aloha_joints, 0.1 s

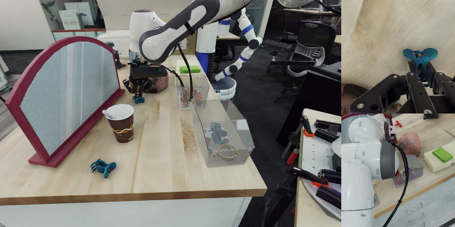R joints 2 54 13 -72 -13 137 45, 786 160 24, 19 5 -98, 46 88 13, 20. Camera 271 629 393, 48 -67 -56, -82 -57 -1
[0.040, 0.950, 0.225, -1.249, -0.224, 2.388, 0.793, 0.22]

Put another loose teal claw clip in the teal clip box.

[0.039, 0.947, 0.226, -1.252, -0.224, 2.385, 0.792, 0.00]
